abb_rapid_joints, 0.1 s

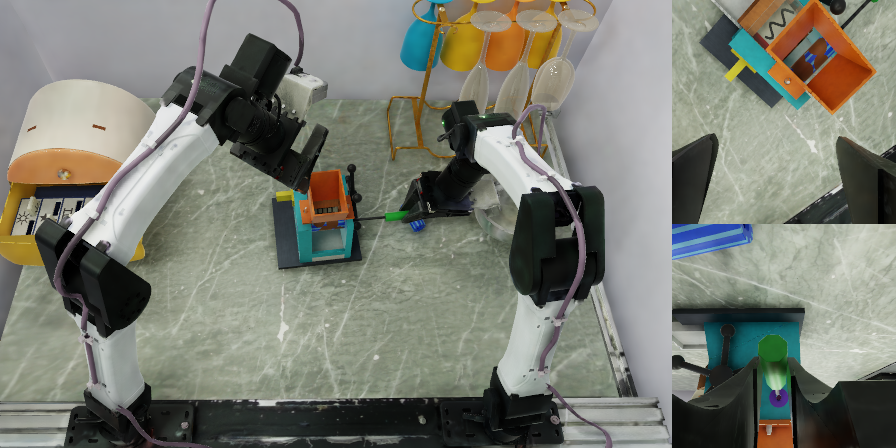R joints 8 112 89 -65 -16 91, 360 -173 106, -1 28 -96, -99 -12 -2, 15. L joints -34 109 120 -71 8 1, 344 54 259, 34 -40 -85, -62 -78 12, 86. Camera -180 3 960, 52 -4 -85, -2 -100 3
T_ROB_R: MoveAbsJ [8.2,112.4,88.9,-65.4,-16.1,90.9], vmax, fine, tool0;
T_ROB_R: g_MoveTo 15.5;
T_ROB_L: MoveAbsJ [-33.9,108.9,119.9,-70.8,8.0,0.9], vmax, fine, tool0;
T_ROB_L: g_MoveTo 85.9;

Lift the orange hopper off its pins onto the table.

T_ROB_R: MoveAbsJ [8.1,111.9,88.9,-65.5,-16.1,90.5], vmax, fine, tool0;
T_ROB_R: g_MoveTo 0.0;
T_ROB_L: MoveAbsJ [-43.8,110.1,118.6,-70.1,-20.9,-28.4], vmax, fine, tool0;
T_ROB_L: g_MoveTo 87.0;
